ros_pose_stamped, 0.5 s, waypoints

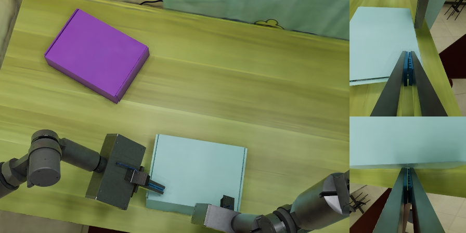R 212 -110 40, 3 28 -96, -9 -95 -28, 1. L 261 24 67, -12 -72 -68, -99 12 6, 2. Camera 181 -30 1064, 25 4 -97, 16 -99 0
right_pose: {position: {x: 0.2119, y: -0.1097, z: 0.0402}, orientation: {x: -0.989, y: 0.048, z: -0.007, w: 0.142}}
right_gripper: {position: 0.0010}
left_pose: {position: {x: 0.2605, y: 0.0238, z: 0.0674}, orientation: {x: 0.617, y: -0.678, z: 0.246, w: 0.315}}
left_gripper: {position: 0.0016}

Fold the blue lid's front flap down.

right_pose: {position: {x: 0.2255, y: -0.1120, z: 0.0313}, orientation: {x: -0.989, y: 0.047, z: -0.004, w: 0.140}}
right_gripper: {position: 0.0015}
left_pose: {position: {x: 0.2592, y: 0.0257, z: 0.0647}, orientation: {x: 0.622, y: -0.674, z: 0.244, w: 0.316}}
